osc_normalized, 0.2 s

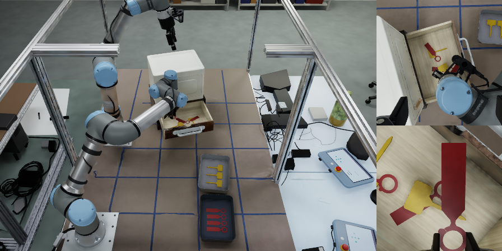R 400 321 212, 0 0 -100, -58 -81 0, 28. L 426 336 692, 26 0 -97, -1 -100 0, 87. Camera 496 -1158 1490, 0 74 -68, 100 0 0

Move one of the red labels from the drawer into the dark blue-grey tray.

[-0.020, -0.070, 0.110, 0.001, -0.001, -0.030, 1.00, 0.000, 0.000, 0.000, 0.000, 0.000, 0.000, -1.00]
